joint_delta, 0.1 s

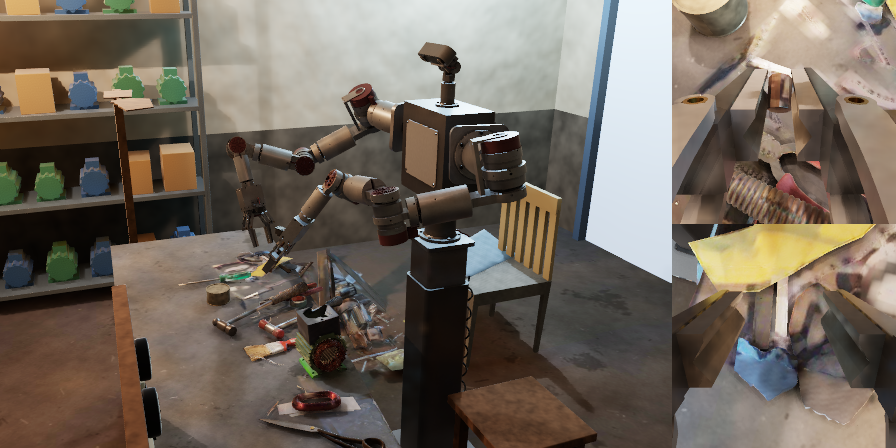R joints 148 -66 -71 -44 24 118 -112, 453 -332 60, -12 40 -91, 96 29 0, 46. L joints 10 94 2 -66 -50 60 -54, 508 -30 101, 47 -33 -82, -67 -74 -9, 13. Camera 943 1736 899, -32 -88 -34, -94 35 0

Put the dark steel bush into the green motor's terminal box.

R500500500500500500500501 L493451410504476604592487
